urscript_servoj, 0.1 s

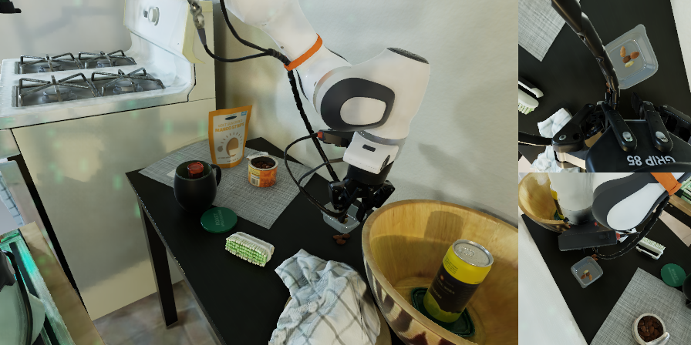R joints 0 40 -24 -101 26 134 88, 612 -229 72, 0 7 -100, 81 -58 -4, 41. Camera 95 -437 502, 61 58 -54, 71 -70 5
servoj([-0.0021, 0.7052, -0.4115, -1.7556, 0.4458, 2.3413, 1.5302])
rq_move(135)

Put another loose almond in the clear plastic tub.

servoj([0.0186, 0.6597, -0.4263, -1.8789, 0.4877, 2.4535, 1.5692])
